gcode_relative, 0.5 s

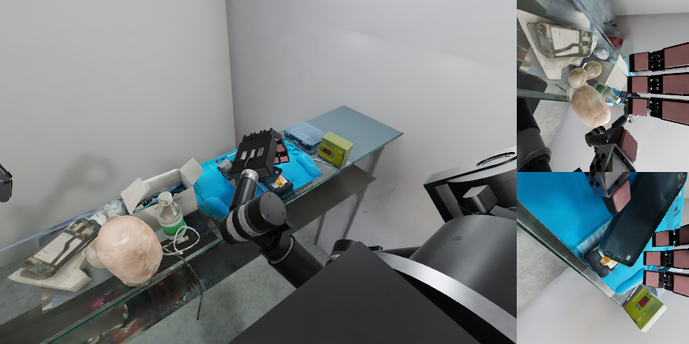R 583 -387 59, 81 -5 -58, -4 -100 2, 70, tips -31 90 161, -3 172 195, -19 187 164, -19 204 134. L 588 174 282, -59 -78 19, -74 62 26, 40, tips -21 -99 156, -32 -139 155, -37 -159 131, -36 -177 103. Base. Head -36 41. Camera 96 -37 595, 61 -43 -66, -58 -82 0

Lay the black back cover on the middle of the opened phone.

T1 G91 G1 X-10.4 Y-11.5 Z-2.2 A0.2 B-0.1 C-11.1 S69.2
T2 G91 G1 X0.0 Y0.0 Z0.0 A0.0 B0.0 C0.0 S39.3
